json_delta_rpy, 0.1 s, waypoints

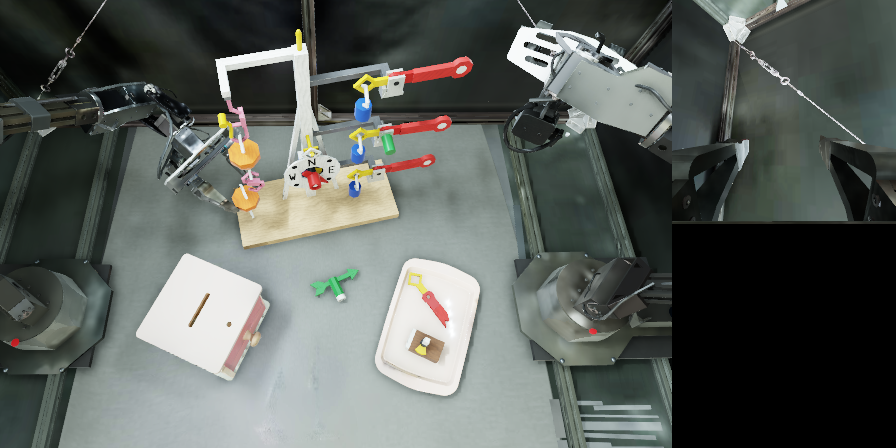R 308 -384 330, 72 -41 -55, 49 87 0, 62. L 178 116 122, -52 -66 -54, -80 60 3, 46. Camera -196 -27 821, 42 -2 -91, -2 -100 1

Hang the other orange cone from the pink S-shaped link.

{"right": {"position": {"x": -0.1, "y": 0.1, "z": -0.3}, "rotation": {"roll": -0.2, "pitch": 0.2, "yaw": 0.0}, "grip": 0.98}, "left": {"position": {"x": 2.3, "y": -4.2, "z": 0.4}, "rotation": {"roll": -0.1, "pitch": -0.1, "yaw": 0.7}, "grip": 0.47}}
